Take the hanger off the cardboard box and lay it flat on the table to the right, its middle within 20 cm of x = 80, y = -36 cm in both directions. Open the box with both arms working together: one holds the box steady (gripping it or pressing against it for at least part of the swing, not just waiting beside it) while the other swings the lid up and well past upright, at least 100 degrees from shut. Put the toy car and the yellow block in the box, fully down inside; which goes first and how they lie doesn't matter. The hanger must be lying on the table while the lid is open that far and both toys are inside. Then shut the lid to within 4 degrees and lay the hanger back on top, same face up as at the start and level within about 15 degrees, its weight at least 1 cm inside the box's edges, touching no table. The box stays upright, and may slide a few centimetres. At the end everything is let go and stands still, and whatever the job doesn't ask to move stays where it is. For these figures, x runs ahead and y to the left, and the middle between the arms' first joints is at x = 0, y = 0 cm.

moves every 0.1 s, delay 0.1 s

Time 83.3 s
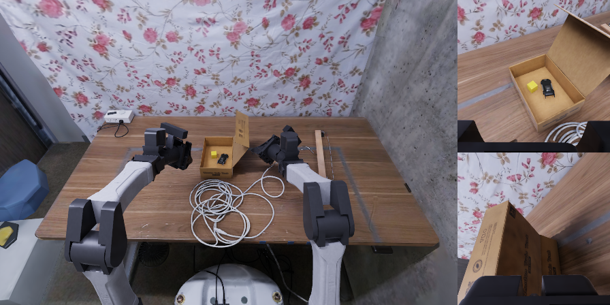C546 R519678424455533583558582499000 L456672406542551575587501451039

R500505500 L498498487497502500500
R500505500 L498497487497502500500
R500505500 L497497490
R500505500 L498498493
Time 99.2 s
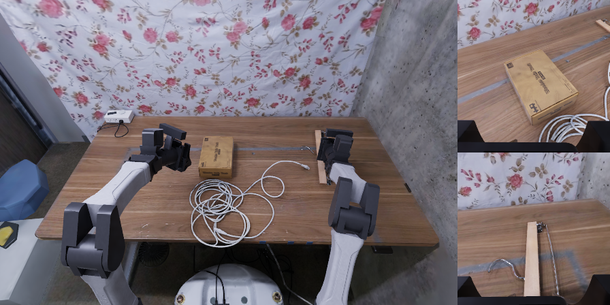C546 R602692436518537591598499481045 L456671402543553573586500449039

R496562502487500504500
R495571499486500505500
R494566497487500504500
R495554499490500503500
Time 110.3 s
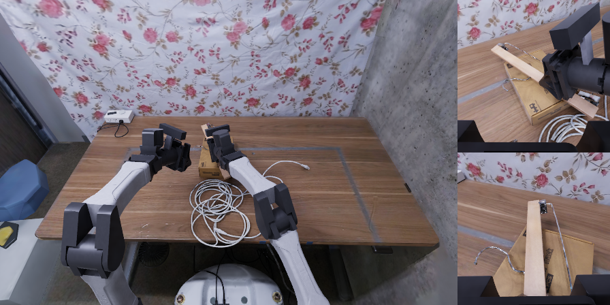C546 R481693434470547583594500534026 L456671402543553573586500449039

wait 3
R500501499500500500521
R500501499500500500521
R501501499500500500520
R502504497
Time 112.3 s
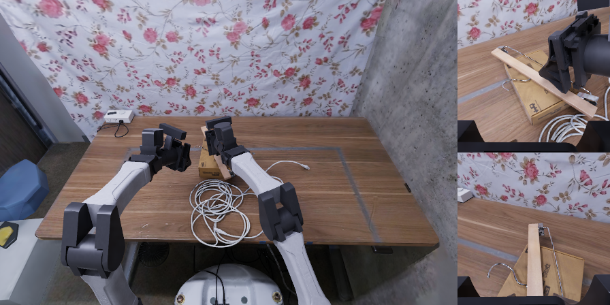C546 R483676430468541586594501534046 L456671402543553573586500449039

R524450475506500503500
R522459480506500503500
R518466486506500502500
R514472487505500502500
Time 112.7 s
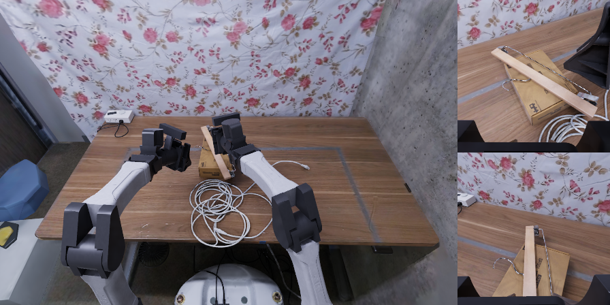C546 R489668423469540586594502533046 L456671402543553573586500449039

R511474488505499502500
R510473489505499502500
R509472491506499502500
R509470493506499502500
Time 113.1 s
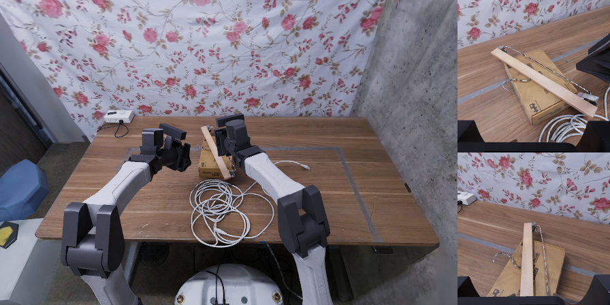C546 R492666419469540586594502533046 L456671402543553573586500449039

R509472493506499502500
R509473492506499501500
R509474491506500501500
R508476494506500501500
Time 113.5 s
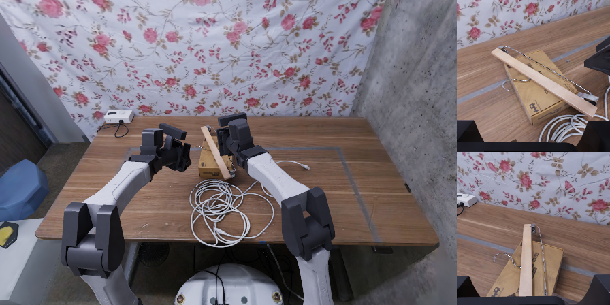C546 R493664418468540586594502534046 L456671402543553573586500449039

R506477497506500501500
R505478499506500501500
R505479499505500501500
R505479499505500501500
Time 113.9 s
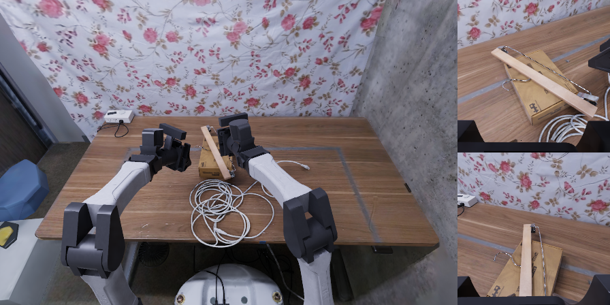C546 R494663417468540586594502534046 L456671402543553573586500449039

R505479499506500501500
R505480499505500501500
R503485499504499501500
R501492500
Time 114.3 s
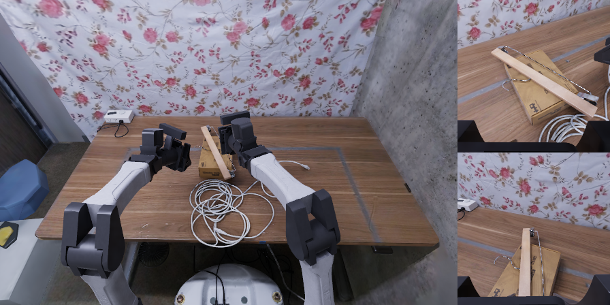C546 R495658417468535588594502533046 L456671402543553573586500449039

hold
R499507499
R499508499
R499506500
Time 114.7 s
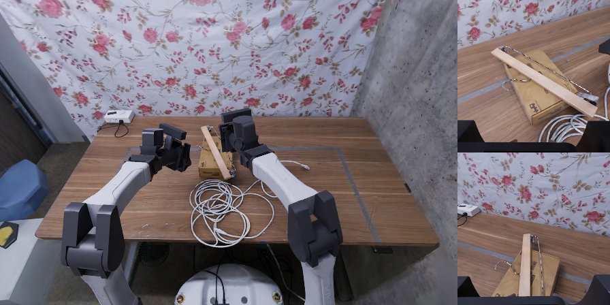C546 R495657417467534588594502534046 L456671402543553573586500449039

R499505500
R499505500
R500505500
R500505500
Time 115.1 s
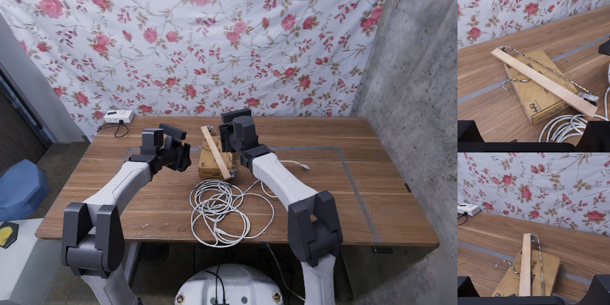C546 R495657417467534588594502534046 L456671402543553573586500449039

R499505500
R500505500
R500505500
R500505500
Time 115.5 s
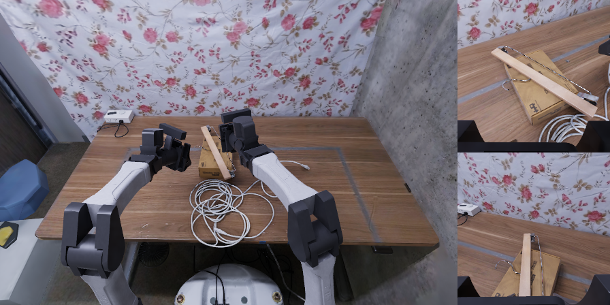C546 R495657417467534588594502534046 L456671402543553573586500449039

R500505500
R499504500
R500504500
R500504500
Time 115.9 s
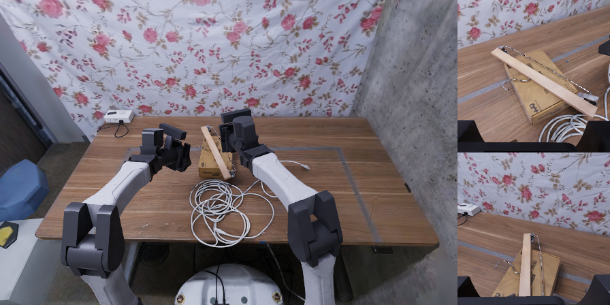C546 R495657417467534588594502534046 L456671402543553573586500449039

R500504500
R499504500
R500504500
R500504500
done
